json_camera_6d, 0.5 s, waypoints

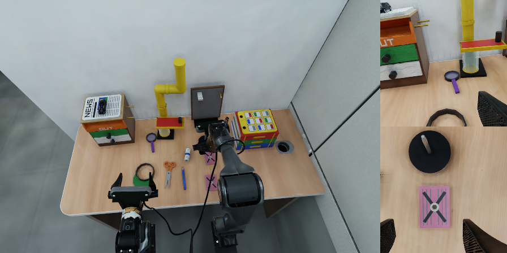R 90 99 926, -2 37 93, 99 -14 8, 67. L -198 183 791, -9 -67 74, 99 1 12, 99. Camera 916, -2 -55 -83
{"right": {"position": [0.090, 0.099, 0.926], "rotation": [-0.158, -0.920, 0.358, 0.987, -0.140, 0.077], "gripper": 0.067}, "left": {"position": [-0.198, 0.183, 0.791], "rotation": [0.085, -0.743, -0.664, 0.993, 0.006, 0.121], "gripper": 0.099}}

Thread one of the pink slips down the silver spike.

{"right": {"position": [0.091, 0.133, 0.996], "rotation": [-0.188, -0.896, 0.401, 0.982, -0.167, 0.088], "gripper": 0.067}, "left": {"position": [-0.198, 0.183, 0.791], "rotation": [0.085, -0.743, -0.664, 0.993, 0.006, 0.121], "gripper": 0.099}}
